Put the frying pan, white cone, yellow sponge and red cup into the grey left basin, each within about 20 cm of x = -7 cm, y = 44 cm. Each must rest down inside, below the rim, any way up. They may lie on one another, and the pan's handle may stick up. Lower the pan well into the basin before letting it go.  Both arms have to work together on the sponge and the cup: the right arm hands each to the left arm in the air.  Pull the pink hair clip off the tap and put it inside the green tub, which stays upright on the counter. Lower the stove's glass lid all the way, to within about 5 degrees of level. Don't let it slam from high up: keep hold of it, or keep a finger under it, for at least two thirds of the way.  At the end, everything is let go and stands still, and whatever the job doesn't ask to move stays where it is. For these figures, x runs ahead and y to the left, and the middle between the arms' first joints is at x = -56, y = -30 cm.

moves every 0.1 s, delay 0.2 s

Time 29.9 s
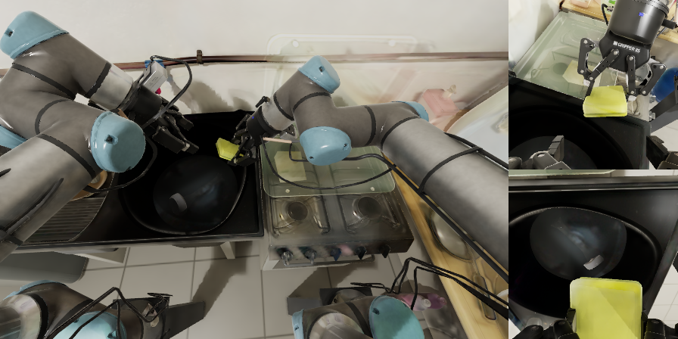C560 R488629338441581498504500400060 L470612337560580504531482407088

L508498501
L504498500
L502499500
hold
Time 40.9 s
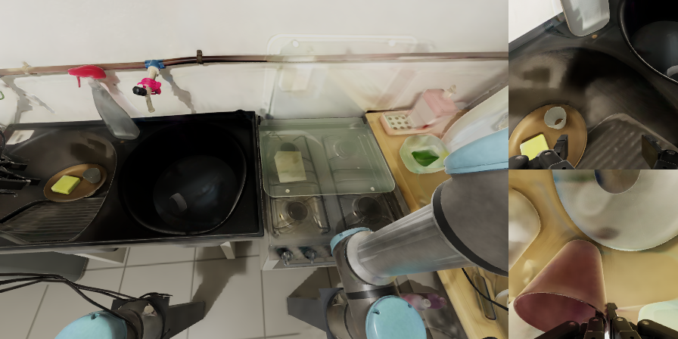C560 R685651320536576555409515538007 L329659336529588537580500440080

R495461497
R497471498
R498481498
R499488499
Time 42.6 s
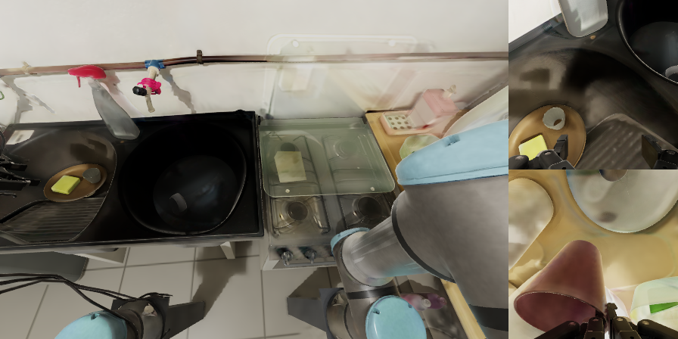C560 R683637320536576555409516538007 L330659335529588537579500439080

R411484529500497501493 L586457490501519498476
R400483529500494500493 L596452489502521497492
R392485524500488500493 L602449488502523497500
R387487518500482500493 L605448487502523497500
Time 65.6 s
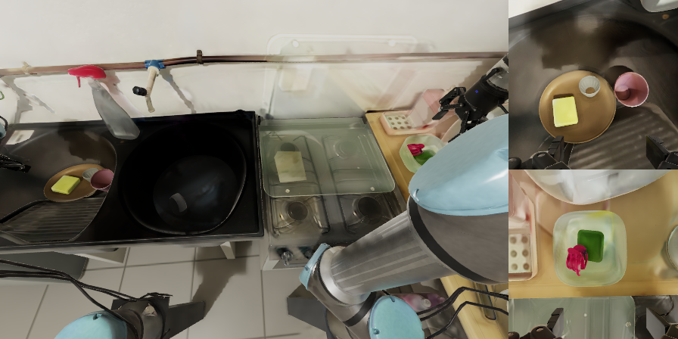C560 R648624359500600500508500400087 L314659343507597523595500470088

hold
hold
hold
hold
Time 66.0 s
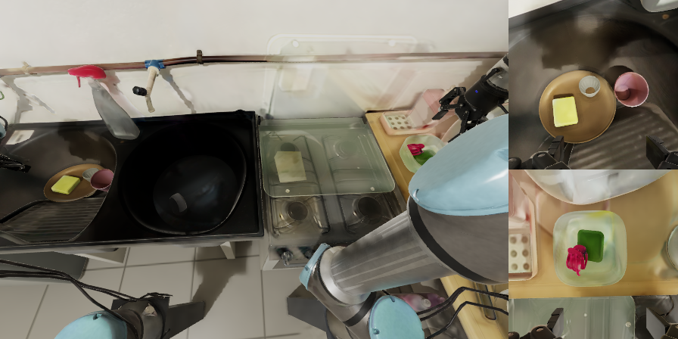C560 R648624359500600500508500400087 L314659343507597523595500470088

hold
hold
hold
hold
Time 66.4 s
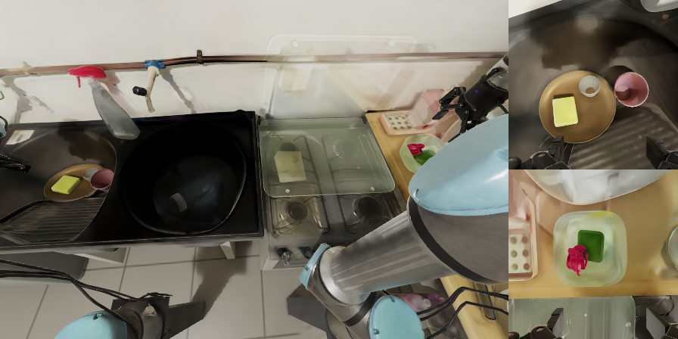C560 R648624359500600500508500400087 L314659343507597523595500470088

hold
hold
hold
hold
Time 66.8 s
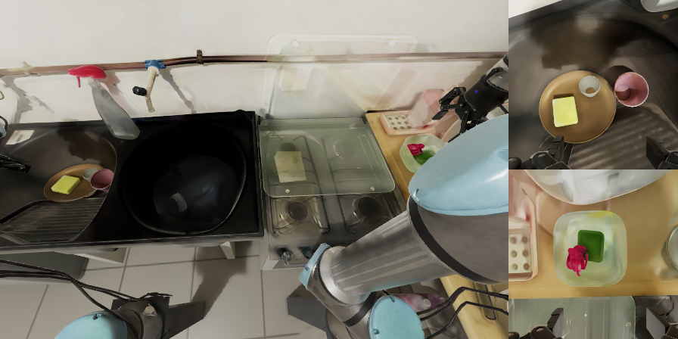C560 R648624359500600500508500400087 L314659343507597523595500470088

done
